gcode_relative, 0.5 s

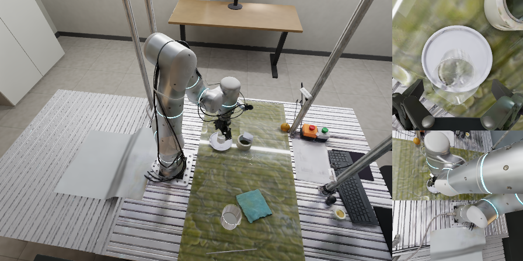R 272 234 80, -1 -1 -100, 66 -75 0, 96. Camera 233 -563 1150, -10 60 -79, 99 15 0

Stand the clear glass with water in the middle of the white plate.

G91 G1 X-0.5 Y0.3 Z65.4 A0.1 B0.0 C0.0 S96.0
